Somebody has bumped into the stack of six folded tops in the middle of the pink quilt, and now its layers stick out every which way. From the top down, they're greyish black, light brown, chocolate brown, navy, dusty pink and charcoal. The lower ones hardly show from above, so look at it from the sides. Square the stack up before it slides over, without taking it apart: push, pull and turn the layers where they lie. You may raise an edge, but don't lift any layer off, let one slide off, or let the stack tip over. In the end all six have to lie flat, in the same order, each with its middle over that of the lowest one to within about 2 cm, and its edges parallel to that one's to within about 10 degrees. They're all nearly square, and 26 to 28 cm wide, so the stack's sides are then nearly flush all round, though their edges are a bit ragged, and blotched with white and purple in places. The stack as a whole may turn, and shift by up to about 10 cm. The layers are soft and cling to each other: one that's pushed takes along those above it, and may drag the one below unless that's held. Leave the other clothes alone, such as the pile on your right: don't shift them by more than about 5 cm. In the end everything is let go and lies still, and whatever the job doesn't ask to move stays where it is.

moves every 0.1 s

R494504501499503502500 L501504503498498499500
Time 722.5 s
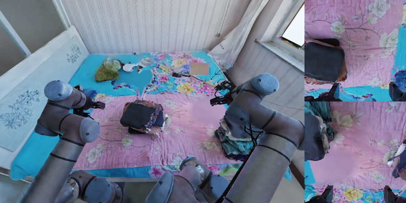C547 R596639374499587549400499499088 L415642372499587549400498501088

R488508502497506504500 L502508506496496497500
R478516504495512508500 L504515511493492495500
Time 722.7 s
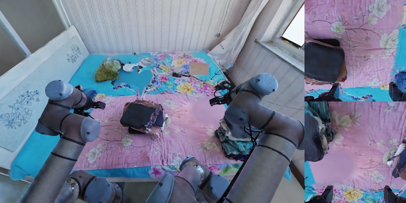C547 R595639374499587549400498501088 L415643372499588548400499500088

R470523506492517511500 L506520515490489493500
R460531507490522515500 L508528521486486491500
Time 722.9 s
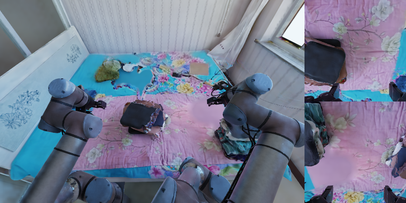C547 R592642374498589546400494507088 L415645374499589545400501496088

R451537509488527518500 L510533525484483489500
R442543510486531521500 L511539529481480487500
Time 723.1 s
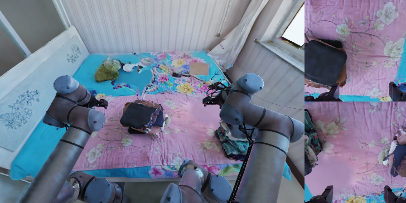C547 R586646375496590542402487518088 L417649377500592539401505489088

R436547511484535523500 L513543532479478485500
R429552512482538525500 L514548536477475484500
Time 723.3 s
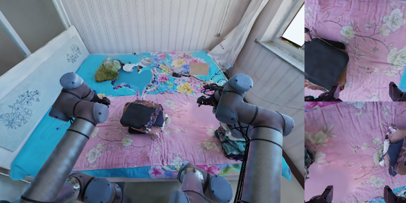C547 R579651377493593537408480532088 L418654381503595531403510479088

R424555512481541527500 L515551538475474483500
R420558513480543529500 L516554540474472482500
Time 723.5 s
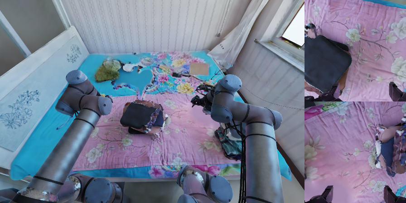C547 R570658378488594532417473549088 L420660385507597522406514468088

R417560513479544530500 L516556542473471482500
R414561514478545530500 L517557543472471481500
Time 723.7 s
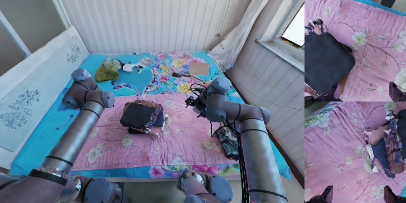C547 R560665380482595526431469565088 L422667390513598512412517456088

R413562514478546531500 L517557543472470481500
R414561514478546530500 L517557543472471481500
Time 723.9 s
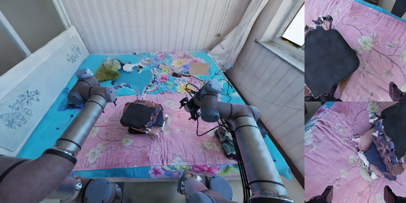C547 R550672381474594522449468580088 L424674395520598503420518443088

R415561514478545530500 L517556543472471481500
R417558513479544529500 L516554542473472482500
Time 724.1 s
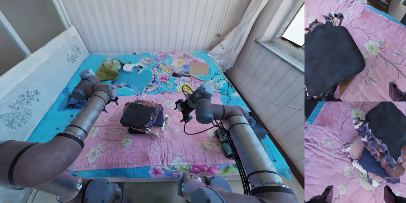C547 R539680383466592519470470590088 L426680400528596494429517432088

R420556513480542529500 L516552541474473482500
R425553512481539527500 L515549538475474483500
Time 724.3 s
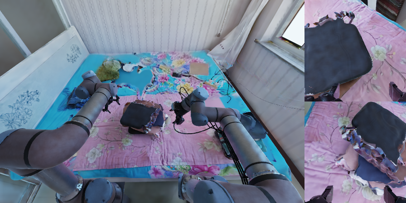C547 R530686385459589518490476596088 L428687405536592488438514423088

R430549511482537525500 L514546536477476484500
R437544510484533523500 L512541533479478486500
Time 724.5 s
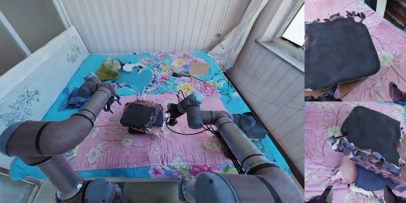C547 R521692386453586519507483598088 L429692410544588483447510416088

R444539508486530520500 L511536530481481488500
R453533507488525517500 L509530525485484490500
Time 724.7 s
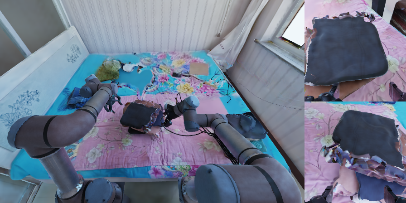C547 R514697387448583520521490597088 L431697413550584480455506411088

R462527505490520514500 L508524520487487492500
R474519503493514510500 L505517514491491494500
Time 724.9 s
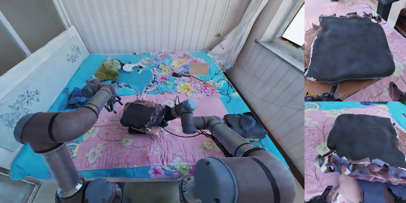C547 R509701388445581521531496595088 L432700416554581478460502408088

R483512502496508506500 L503510509495494496500
R491507501498504503500 L501506505497497498500
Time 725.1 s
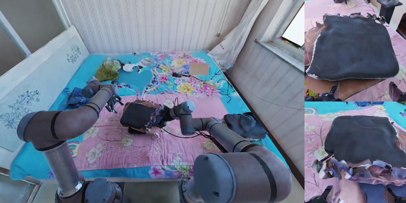C547 R507702388443579522535499594088 L432702417557579478463500407088

R495503500 L501503503
R498502500 L500501502
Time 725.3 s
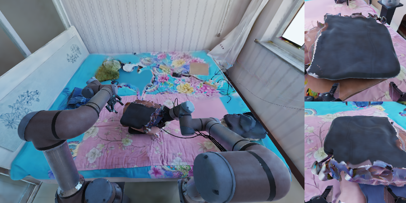C547 R506703388443579522536499593088 L432702417557579477463500407088

hold
hold
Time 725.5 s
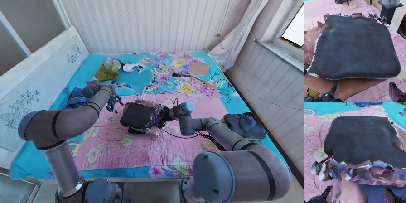C547 R506703388443579522536500593088 L432702418557579477464500407088

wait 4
R497507502 L505511498
R493514503 L509523496
